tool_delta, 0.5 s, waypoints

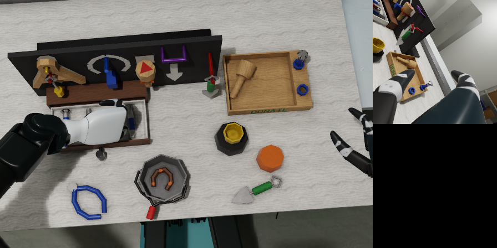R 326 973 314, -68 14 72, 37 -78 50, 58, tips -5 53 202, 1 123 199, -12 80 139, -35 88 135, -57 99 133. L -185 1129 368, -10 84 53, 99 14 -3, 38, tips -16 77 182, -7 167 173, 5 111 123, 28 117 119, 51 127 115. Camera 1231, 0 95 30, 100 0 0

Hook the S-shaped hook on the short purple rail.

R500500500500500500504t500500500i500500500r500500500 L484505558500500499506t500501500i500500500
